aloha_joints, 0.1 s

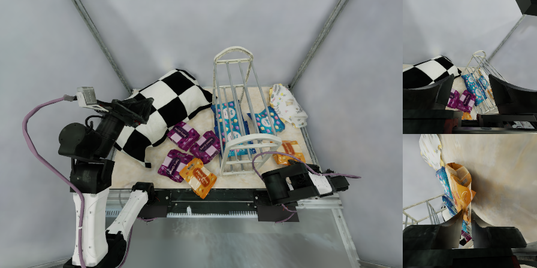R joints -81 58 17 -30 -52 22, 162 -410 56, 80 -7 -59, -59 5 -81, 20. L joints -4 38 70 -22 17 -30, 224 227 478, 92 -35 18, -40 -81 44, 90. Camera -115 17 856, 49 4 -87, 0 -100 -4
[-0.075, 0.663, 1.227, -0.378, 0.291, -0.516, 0.99, -1.407, 1.020, 0.291, -0.527, -0.911, 0.387, 0.23]

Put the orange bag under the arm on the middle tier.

[-0.075, 0.663, 1.227, -0.378, 0.291, -0.516, 0.99, -1.484, 0.959, 0.407, -0.853, -1.048, 0.234, 0.00]
